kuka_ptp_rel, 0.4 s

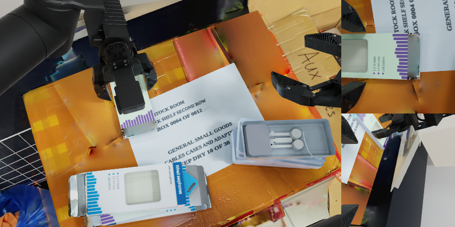R joints 16 -33 -41 -156 -60 74 13, 403 -234 191, 77 47 -44, 52 -86 0, 99. L joints -98 17 -114 -66 -5 -42 -65, 487 63 26, -3 0 -100, -2 100 0, 87. Camera 164 54 698, 34 -10 -94, -28 -96 0

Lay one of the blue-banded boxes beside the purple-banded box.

R: PTP_REL {A1 10.02, A2 -8.15, A3 -7.34, A4 2.19, A5 1.41, A6 -6.63, A7 14.13}
R: GRIP(94.6)
L: PTP_REL {A1 -2.80, A2 8.29, A3 1.84, A4 -15.94, A5 7.95, A6 15.99, A7 -6.71}
L: GRIP(93.3)
